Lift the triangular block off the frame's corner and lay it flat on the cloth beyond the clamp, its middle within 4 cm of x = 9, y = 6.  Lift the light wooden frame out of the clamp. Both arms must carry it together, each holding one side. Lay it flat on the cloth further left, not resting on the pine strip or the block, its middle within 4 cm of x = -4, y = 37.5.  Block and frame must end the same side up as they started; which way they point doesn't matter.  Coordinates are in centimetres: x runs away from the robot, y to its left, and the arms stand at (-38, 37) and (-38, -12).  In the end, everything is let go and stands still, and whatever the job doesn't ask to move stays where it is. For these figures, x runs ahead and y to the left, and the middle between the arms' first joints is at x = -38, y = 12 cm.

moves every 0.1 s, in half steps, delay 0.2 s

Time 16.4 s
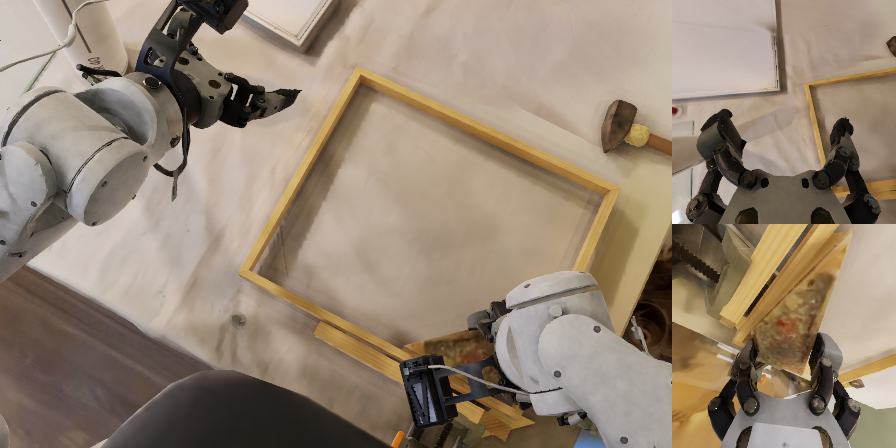C576 R549706263500600500475500597078e600628205 L481674342547559565580502440120e393684274

R502452499e489432497
R503446503e486424495
R505444505
R505464526501506498490
R509480547501512498490
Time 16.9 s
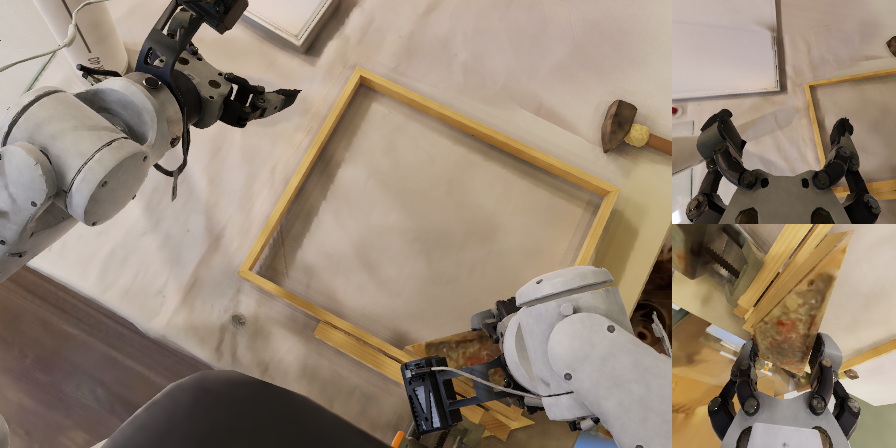C576 R548696262499600500475500597078e598618205 L481674342547559565580502440120e393684274

R510502574501520498490e471480552
R511514594503526497490e464488566
R513520602503528497490
R511522601501528498490
R509522593501526498490
